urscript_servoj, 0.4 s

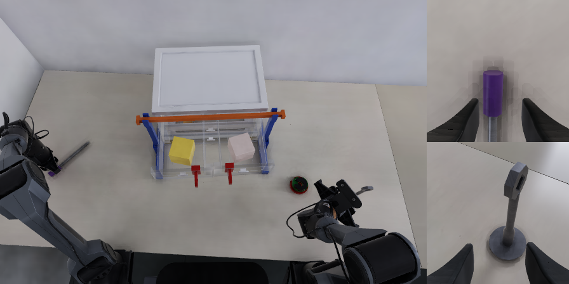R joints 14 89 -12 88 -53 -21, 227 -405 92, 47 -69 -54, -82 -57 1, 43. L joints 35 123 -84 8 58 -109, 299 572 43, -9 9 -99, 58 81 2, 35. Camera 10 -6 937, 41 2 -91, 5 -100 0
servoj([0.2381, 1.5516, -0.2020, 1.5439, -0.9313, -0.3750]) # right
rq_move(142) # right
servoj([0.6140, 2.1405, -1.4695, 0.1424, 1.0059, -1.9103]) # left
rq_move(164) # left

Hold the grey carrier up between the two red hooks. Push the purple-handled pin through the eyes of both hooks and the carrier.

rq_move(145) # right
servoj([0.6101, 2.0744, -1.4180, 0.1615, 0.9681, -1.7218]) # left
rq_move(147) # left
